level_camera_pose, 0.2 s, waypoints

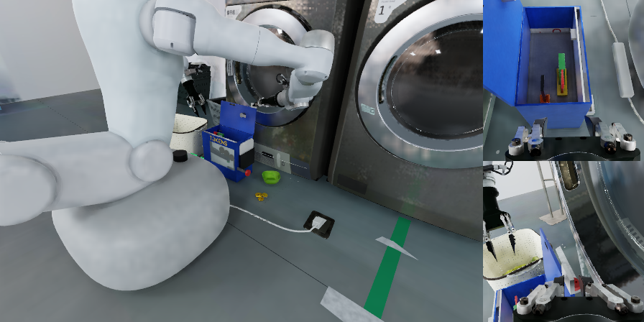R 70 342 1197, -59 36 72, 81 20 56, 19. L -225 417 1285, 39 86 -32, -64 0 -77, 50. Camera 728, 0 49 87, 100 0 0
R518586549441536572581520556019 L444604571539586468436500423050

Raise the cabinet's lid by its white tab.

R518586549441537572581520555019
